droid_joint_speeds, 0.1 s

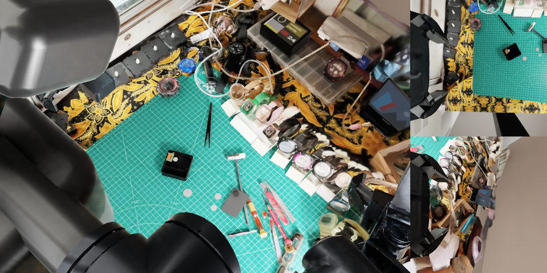R joints 11 -10 -15 -115 7 46 35, 462 -330 153, 79 22 -57, 26 -97 -2, 107. L joints 82 122 41 -141 49 62 -8, 224 256 134, -2 0 -100, -100 5 2, 107. Camera -15 -304 1011, 34 31 -89, 67 -75 0

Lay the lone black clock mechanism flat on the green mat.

[0.00, 0.00, 0.00, 0.00, 0.00, 0.00, 0.00, 0.00, 0.59, 0.34, 0.18, 0.26, 0.23, 0.31, 0.56, 0.00]
